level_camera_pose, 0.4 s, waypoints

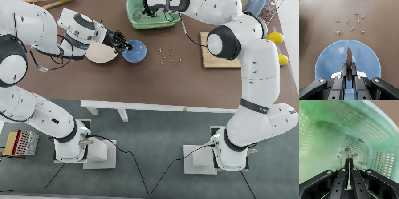R -31 879 903, -49 85 22, -39 -43 82, 4. L -105 836 622, 76 65 3, 4 -1 -100, 11. Camera 923, 0 93 37, 100 0 0
R492720476451585522461457582004 L474709406576565503504499400011

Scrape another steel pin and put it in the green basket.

R492724478457586528455453576000 L474709406576565503504499400000
